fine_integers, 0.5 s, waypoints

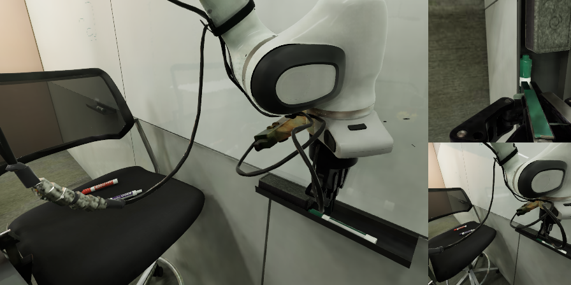R 591 -339 31, 21 -5 -98, 95 -21 22, 6. Camera 168 -373 310, 75 54 -37, 58 -81 -1
59051,-33859,3134,23128,18477,1966,611

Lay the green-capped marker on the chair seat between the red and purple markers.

59505,-34392,2177,22811,18931,2107,716
